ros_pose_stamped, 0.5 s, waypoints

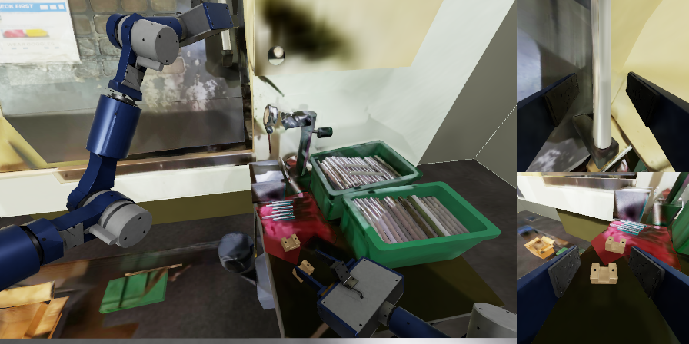R 370 -126 69, 71 56 -43, 61 -79 0, 62. L 806 87 493, 91 -41 -9, -37 -87 32, 59. Base. Head 0 41. Camera 115 -3 588, 75 0 -66, 0 -100 0
right_pose: {position: {x: 0.3704, y: -0.1258, z: 0.0693}, orientation: {x: -0.800, y: -0.274, z: -0.505, w: 0.175}}
right_gripper: {position: 0.0620}
left_pose: {position: {x: 0.8064, y: 0.0871, z: 0.4927}, orientation: {x: 0.738, y: -0.036, z: 0.626, w: 0.249}}
left_gripper: {position: 0.0586}
base: {forward: 0.0000, left: 0.0000, turn_left: 0.000}
head: {pan: 0.000, tilt: 0.720}

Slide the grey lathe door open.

right_pose: {position: {x: 0.3705, y: -0.1258, z: 0.0695}, orientation: {x: -0.799, y: -0.273, z: -0.505, w: 0.176}}
right_gripper: {position: 0.0602}
left_pose: {position: {x: 0.8123, y: 0.0841, z: 0.4915}, orientation: {x: 0.736, y: -0.038, z: 0.631, w: 0.243}}
left_gripper: {position: 0.0512}
head: {pan: 0.000, tilt: 0.718}
